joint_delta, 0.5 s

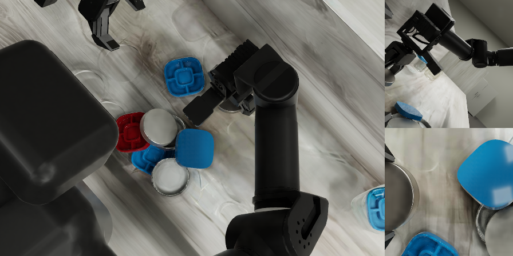R joints -42 -16 62 -70 56 -44 78, 392 -41 56, 0 0 -100, 0 100 0, 86. L joints -15 40 -45 -50 21 -89 -53, 300 166 196, 0 -100 0, -71 0 -71, 107. Camera 145 -180 1201, 11 12 -99, 74 -68 0

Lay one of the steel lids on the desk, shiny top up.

R496530533592563498402490 L499499499501501500499500
